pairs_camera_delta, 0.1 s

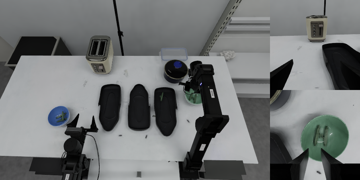R 353 12 885, 17 42 89, 94 21 -28, 26. L -284 156 824, 7 -84 54, 100 4 -6, 88. Camera 914, -3 -44 -90

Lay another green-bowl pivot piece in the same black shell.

R: position x=+35 y=+11 z=+0 rotation rx=-3.3 ry=+1.8 rz=+0.3 grip=+1
